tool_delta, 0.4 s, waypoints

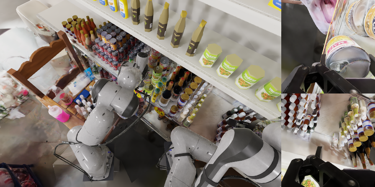R 438 611 181, 20 88 43, -94 5 34, 89. L 2 1084 674, -6 100 -7, 43 9 90, 77. Camera 1275, 1 88 48, 100 -1 0

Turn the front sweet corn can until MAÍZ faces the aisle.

R500500500500500500500 L500503500500500501460
